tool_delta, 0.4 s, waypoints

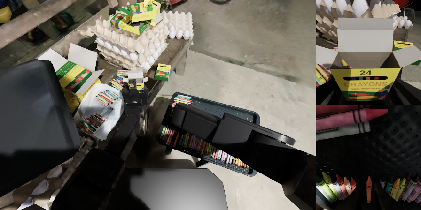R 110 660 232, 1 98 -17, 92 -8 -39, 17. L -96 540 416, -3 24 97, 100 0 3, 70. Base. Camera 596, 1 86 50, 100 -1 0

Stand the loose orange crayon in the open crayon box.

R499500501500500500495 L500500500500500500494 B500500500
